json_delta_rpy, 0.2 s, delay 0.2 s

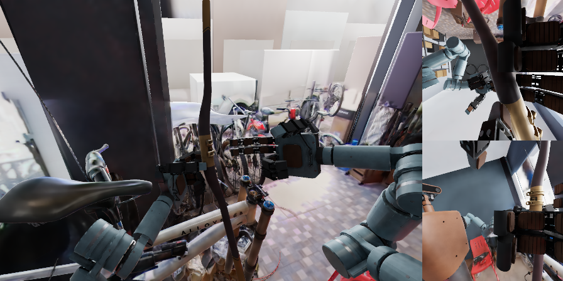R 384 -221 1496, -36 90 26, -59 -43 68, 143, tips -78 -43 124, -125 -203 92, -99 -215 89, -14 -81 61, 5 -92 53. L 474 -120 1406, -42 -87 24, 82 -48 -30, 32, tips -72 81 102, -78 128 113, -50 129 109, -12 82 60, 8 92 53. Base. Head -15 25. Camera 43 -13 1697, 87 -23 -44, -26 -96 -1

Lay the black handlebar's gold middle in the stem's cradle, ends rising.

{"right": {"position": {"x": 7.2, "y": -1.5, "z": -10.4}, "rotation": {"roll": -0.8, "pitch": -1.0, "yaw": -1.4}, "grip": 1.00}, "left": {"grip": 0.00}}
